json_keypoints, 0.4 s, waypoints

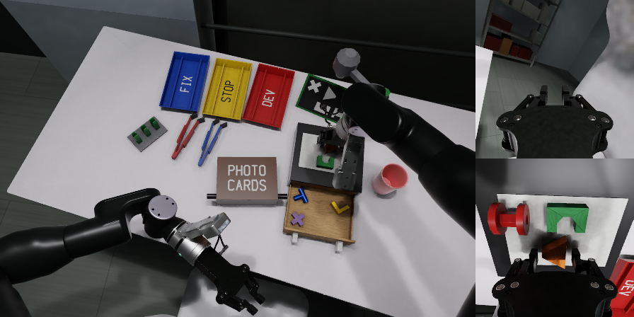R 546 -166 85, 17 1 -99, -9 100 0, 44. L 131 -48 167, -44 -90 -1, -80 39 46, 20. Camera 151 -11 855, 36 9 -93, 24 -97 0
{"right": {"points": [525.7, -168.0, 203.5, 548.9, -198.0, 85.3, 543.3, -134.6, 85.2]}, "left": {"points": [183.9, 59.3, 168.7, 115.2, -40.8, 176.5, 146.9, -56.1, 158.0]}}

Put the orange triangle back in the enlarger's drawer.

{"right": {"points": [525.6, -168.5, 199.3, 546.6, -177.0, 81.0, 545.0, -157.1, 80.9]}, "left": {"points": [184.1, 59.3, 168.7, 115.4, -40.8, 176.6, 147.1, -56.1, 158.1]}}
